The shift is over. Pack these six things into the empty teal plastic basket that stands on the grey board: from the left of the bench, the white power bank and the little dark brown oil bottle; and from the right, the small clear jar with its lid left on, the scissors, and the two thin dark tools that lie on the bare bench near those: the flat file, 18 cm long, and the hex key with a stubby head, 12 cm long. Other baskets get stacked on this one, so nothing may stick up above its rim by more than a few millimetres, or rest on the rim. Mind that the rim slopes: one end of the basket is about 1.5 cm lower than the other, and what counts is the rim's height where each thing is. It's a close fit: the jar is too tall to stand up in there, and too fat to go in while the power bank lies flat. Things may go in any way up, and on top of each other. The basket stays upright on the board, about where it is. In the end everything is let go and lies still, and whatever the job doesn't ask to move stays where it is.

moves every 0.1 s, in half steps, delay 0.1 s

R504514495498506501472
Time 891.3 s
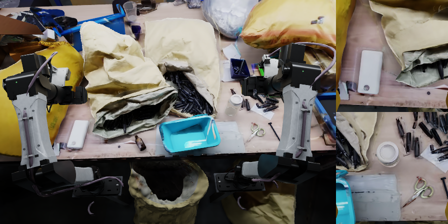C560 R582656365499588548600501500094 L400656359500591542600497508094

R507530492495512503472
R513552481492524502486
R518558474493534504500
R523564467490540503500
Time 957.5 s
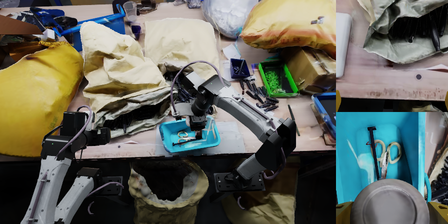C560 R516688345482598504488494599061 L414689335501586550600495507092

R445502501508498486490 L482520492505514497500
R430508493506494483490 L475522491506512499500
R432514492505496481490 L470526492506516499500
R433512494506496483490 L464530493507518501500
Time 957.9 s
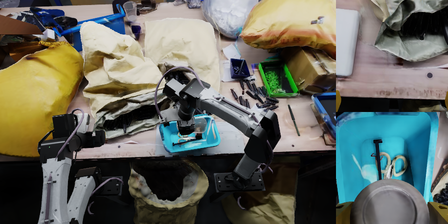C560 R505692342492600502481497598061 L408692334501586550600495508092

R456500504509500491490 L459534493509520500500
R477490513511502499490 L458536494509524500500
R496482518510504501490 L454542496511526499500
R496480518511504503490 L452548497512528500500
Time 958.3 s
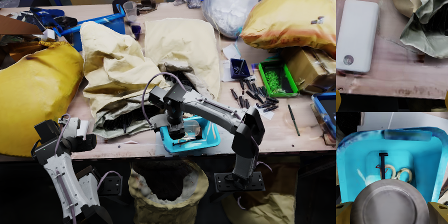C560 R500695340497600501479498598061 L397697331500586550599495509092

R495480516509504504490 L472536500513526502500
R495482516509504504490 L473532501515526503500
R498484513506502503490 L469530501515520503500
R500490509 L468534500513516502500
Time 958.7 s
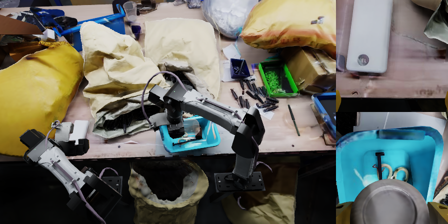C560 R500694341496600504480496598061 L388702330502585552600496503092

R500492504 L477530499512516500500
R502494503 L489518501512514500500
R501496502 L492516502512512500500
R501496502 L493514504512508500500
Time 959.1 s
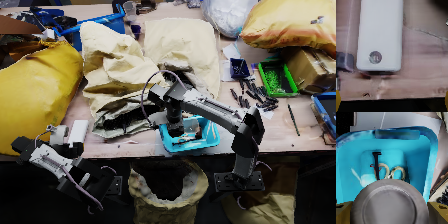C560 R500693342496600505480495598061 L383706330505585552600495499092

L492512502512506500500
L495512503510506501500
L497512502510504501500
L497512502509504500500
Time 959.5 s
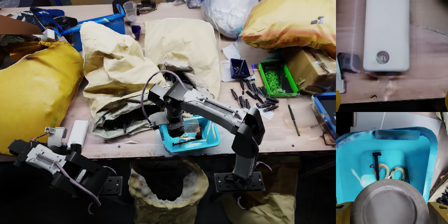C560 R500693342496600505480495598061 L380708330504584553600497497092

L497514502510504497500
L499512503510504497500
L504506503509502500500
L507500505510502501500
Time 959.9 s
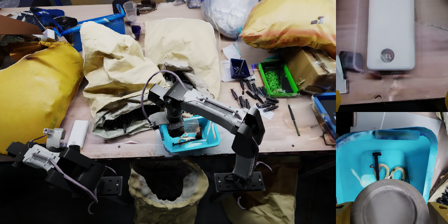C560 R500693342496600505480495598061 L378710329506584553600495496092

L507500505510502501500
L507500505509502500500
L507500505509500500500
L506500503507500501500
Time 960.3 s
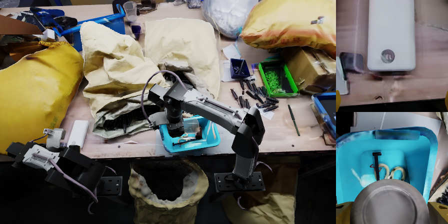C560 R500693342496600505480495598061 L379710329506584555600496495092

L505500502
hold
hold
hold
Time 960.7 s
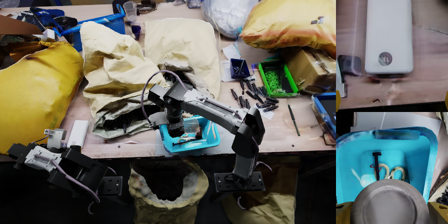C560 R500693342496600505480495598061 L379710330506582557600496495092

hold
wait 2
R500524500506500494490
R500548500513500490490
R506576499518502483490
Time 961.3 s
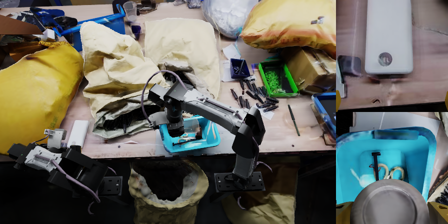C560 R499694343495600508480491598061 L379710330506582557600496495092

R513592490517502477490
R516576491513504479490
R516568496510504481490
R512566498507504484490
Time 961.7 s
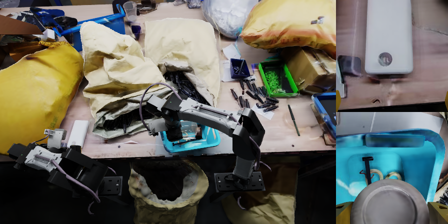C560 R499703342501599517479484596061 L379710330506582557600496495092

R511562496504504486490
R515562494501502486490
R513562495499502487490
R512558493497502486490
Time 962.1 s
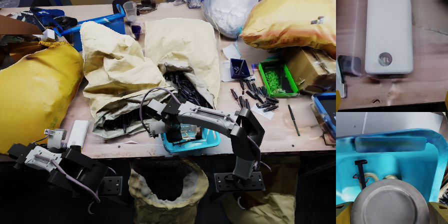C560 R499707343502598520480480596061 L379710330506582557600496495092

R516556491495502487490
R518556492495502487490
R520554491496502489490
R524552493496502489490
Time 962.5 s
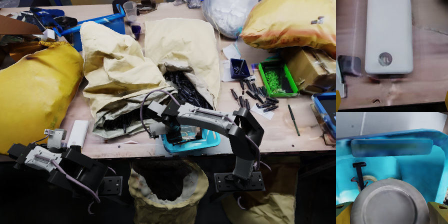C560 R500710343502598520479481596061 L379710330506582557600496495092

R527548494496502489490
R528542496496502489490
R521536497497500490490
R519532496497500490490
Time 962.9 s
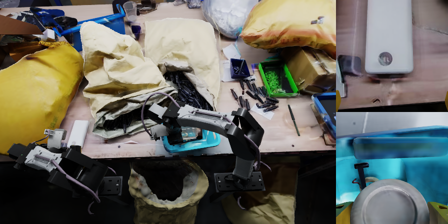C560 R501713342504598520479482596061 L379710330506582557600496495092

R517528497497500490490
R517528497497500490490
R517528497498500492490
R517528497497500490490
R515524498498502492490
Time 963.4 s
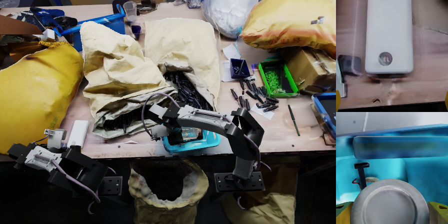C560 R502714342505598519479482596061 L379710330506582557600496495092

R509518500499502494490
R508516498
R504512500
R500506500
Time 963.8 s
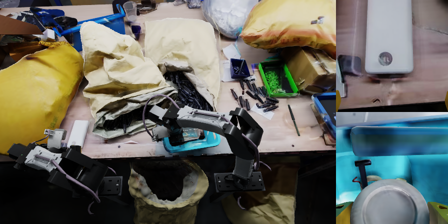C560 R503716342507598519479483596061 L379710330506582557600496495092

R499506498
R499504498
R499504498
R498504497
R498504497
R499502498
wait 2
R499502498498500501514
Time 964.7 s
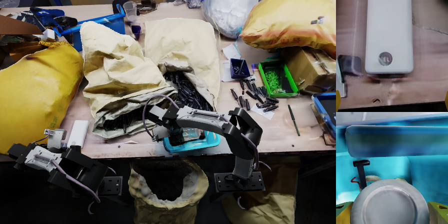C560 R503716343508598519479483596061 L379710330506582557600496495092

R499502498498500501507
R502500499500500500505
R500494500
R498492501
